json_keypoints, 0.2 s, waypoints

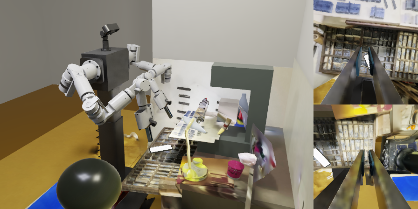R 444 -348 42, 21 -1 -98, -1 -100 0, 8. L 429 82 10, 50 5 -87, 11 -99 1, 13. Camera 939 -1617 742, -32 88 -34, 94 34 0
{"right": {"points": [419.2, -347.5, 159.4, 444.4, -334.4, 42.0, 444.1, -362.1, 42.1]}, "left": {"points": [369.0, 75.6, 114.0, 430.4, 65.5, 10.1, 426.7, 98.1, 9.9]}}

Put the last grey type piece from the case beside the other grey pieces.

{"right": {"points": [419.1, -346.2, 160.3, 444.3, -333.3, 43.0, 444.3, -359.4, 43.0]}, "left": {"points": [340.2, 95.4, 16.3, 403.7, 88.8, -86.7, 398.3, 121.4, -86.8]}}
